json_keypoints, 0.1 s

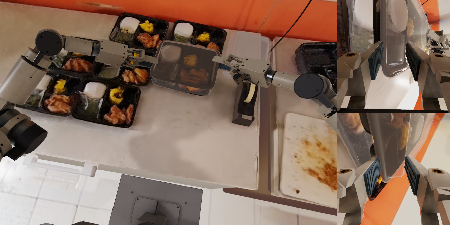R 639 -157 135, 45 75 -48, 5 52 86, 32. L 600 78 135, 23 -84 -49, -4 -51 86, 30. Camera 192 -61 764, 35 7 -94, 17 -98 -1
{"right": {"points": [584.8, -247.3, 192.4, 638.1, -170.5, 112.7, 640.5, -143.6, 157.4]}, "left": {"points": [571.9, 178.9, 193.5, 598.8, 65.2, 156.3, 601.0, 91.1, 113.1]}}

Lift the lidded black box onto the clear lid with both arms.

{"right": {"points": [591.4, -246.3, 187.0, 646.4, -168.0, 111.2, 648.5, -144.9, 150.2]}, "left": {"points": [578.8, 178.7, 189.1, 607.5, 66.5, 150.4, 609.8, 89.5, 111.6]}}
